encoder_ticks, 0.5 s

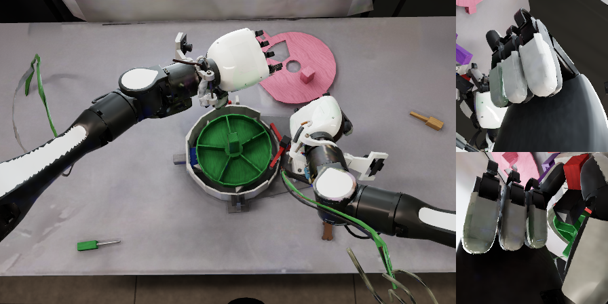R joints -23 -64 44 -81 -57 5, 420 -162 94, 0 -1 -100, -100 -6 0, 14, tips 32 89 71, 37 52 75, 25 72 2, 41 69 -11, 56 66 -23. L joints 17 -80 84 74 -22 11, 536 -9 153, -11 -35 -93, 43 -86 27, 79, tips 24 -127 76, 29 -24 86, 11 -76 7, 25 -76 -5, 41 -76 -18. Camera 149 -4 856, 33 4 -94, 1 -100 -3
1785,1319,2548,1129,1399,2104,14,32,89,71,37,52,75,25,72,2,41,69,-11,56,66,-23,2239,1134,3006,2893,1800,2172,79,24,-127,76,29,-24,86,11,-76,7,25,-76,-5,41,-76,-18

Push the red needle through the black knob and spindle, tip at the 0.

1781,1324,2548,1120,1408,2110,26,32,92,72,37,51,76,25,72,2,41,69,-11,56,66,-23,2239,1134,3006,2893,1800,2172,78,24,-126,76,29,-25,86,11,-76,7,25,-76,-5,41,-76,-18
